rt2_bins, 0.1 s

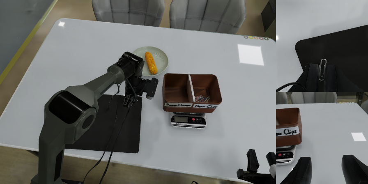R 191 -289 177, 95 0 -32, 1 -100 3, 36. L 386 123 54, 0 1 -100, -98 19 1, 6. Camera 4 35 733, 52 9 -85, 18 -98 0

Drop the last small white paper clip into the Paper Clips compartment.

0 128 128 128 128 128 128 145 127 123 142 122 121 132 246
